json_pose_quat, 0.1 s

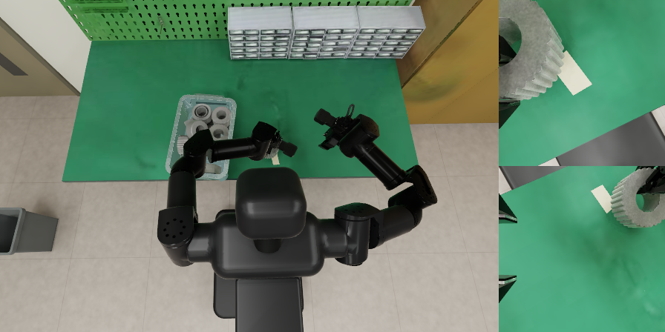R 438 -306 166, 15 24 -96, 87 -50 1, 54. L 434 -44 70, 2 1 -100, -88 48 -2, 36. Camera -34 40 1261, 32 0 -95, -3 -100 -1
{"right": {"position": [0.438, -0.306, 0.166], "rotation": [0.068, -0.856, -0.497, -0.128], "gripper": 0.054}, "left": {"position": [0.434, -0.044, 0.070], "rotation": [0.012, -0.509, 0.861, -0.003], "gripper": 0.036}}

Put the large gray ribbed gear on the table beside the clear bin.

{"right": {"position": [0.437, -0.308, 0.165], "rotation": [0.067, -0.855, -0.500, -0.122], "gripper": 0.053}, "left": {"position": [0.430, -0.047, 0.052], "rotation": [0.006, -0.510, 0.860, -0.001], "gripper": 0.016}}
